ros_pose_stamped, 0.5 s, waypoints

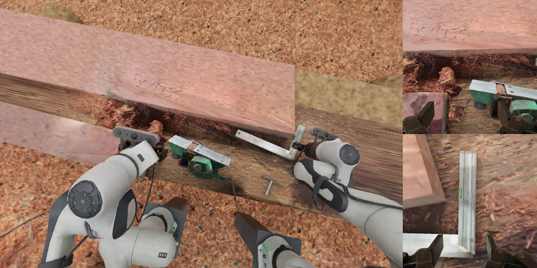R 527 -327 91, 20 -4 -98, -18 -98 0, 63. L 346 352 380, 47 0 -88, 0 -100 0, 88. Camera 277 147 1053, 21 5 -98, 23 -97 0
right_pose: {position: {x: 0.5267, y: -0.3270, z: 0.0910}, orientation: {x: 0.991, y: -0.088, z: 0.102, w: 0.009}}
right_gripper: {position: 0.0625}
left_pose: {position: {x: 0.3455, y: 0.3524, z: 0.3801}, orientation: {x: 0.971, y: -0.001, z: 0.240, w: 0.000}}
left_gripper: {position: 0.0878}

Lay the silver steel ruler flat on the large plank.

right_pose: {position: {x: 0.5358, y: -0.3256, z: 0.0866}, orientation: {x: 0.990, y: -0.087, z: 0.110, w: 0.011}}
right_gripper: {position: 0.0632}
